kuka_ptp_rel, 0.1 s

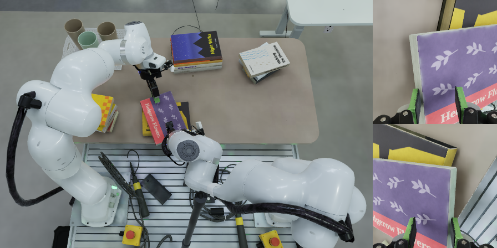R joints -8 -29 85 -147 9 163 142, 212 82 64, 49 19 -85, -79 -31 -53, 46. L joints -35 8 13 -121 -22 105 58, 393 156 65, -46 -19 -87, -81 -32 49, 46. Camera -215 16 1171, 40 0 -92, 0 -100 0

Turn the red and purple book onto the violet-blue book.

R: PTP_REL {A1 1.30, A2 -0.03, A3 -1.53, A4 0.10, A5 0.01, A6 -0.71, A7 -0.44}
R: GRIP(46.0)
L: PTP_REL {A1 0.01, A2 -0.44, A3 -0.01, A4 0.20, A5 0.14, A6 -0.58, A7 -0.31}
L: GRIP(45.8)
